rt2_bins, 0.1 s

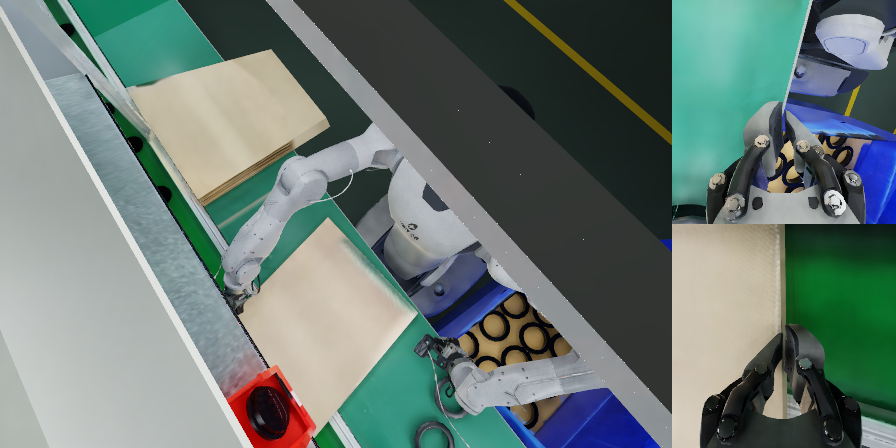R 695 -184 38, 58 24 -78, 13 -97 -20, 0. L 200 318 22, -25 -49 -83, -88 -24 41, 0. Camera 462 89 1239, -19 -24 -95, -78 63 0

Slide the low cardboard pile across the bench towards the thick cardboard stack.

0 128 127 131 128 129 127 255 128 128 128 128 128 128 255
